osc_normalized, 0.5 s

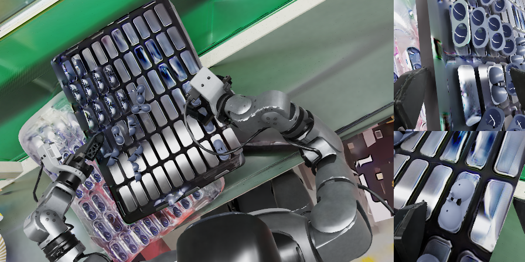R 339 17 141, 59 52 -62, 55 -82 -16, 80. L 314 294 150, 71 -44 -54, -1 -78 62, 80. Camera 137 -50 864, 16 13 -98, -31 -94 -18

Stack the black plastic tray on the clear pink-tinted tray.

[-0.016, 0.142, -0.001, -0.002, -0.004, 0.066, -1.00, -0.087, 0.136, 0.003, -0.006, -0.004, 0.074, -1.00]
